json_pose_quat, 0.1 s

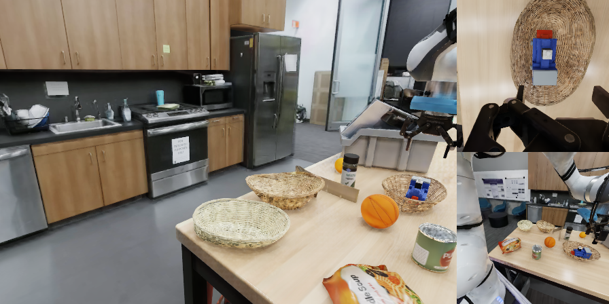R 462 -366 155, 4 0 -100, 92 38 3, 88. Camera 67 505 402, 84 -44 -31, -46 -89 1
{"arm": {"position": [0.462, -0.366, 0.155], "rotation": [0.014, 0.555, 0.831, 0.011], "gripper": 0.088}}

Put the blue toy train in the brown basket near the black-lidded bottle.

{"arm": {"position": [0.460, -0.369, 0.173], "rotation": [0.002, 0.566, 0.824, 0.000]}}
